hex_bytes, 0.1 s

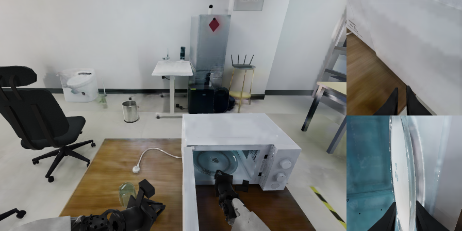R 212 629 574, 0 23 97, 0 97 -23, 23. L -41 508 331, 67 43 60, 68 -4 -73, 10. Base. Camera 692, 0 48 88, 100 0 0

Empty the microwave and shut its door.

8038218087DD814804FFF7D58318007EC80B810FFF800800800
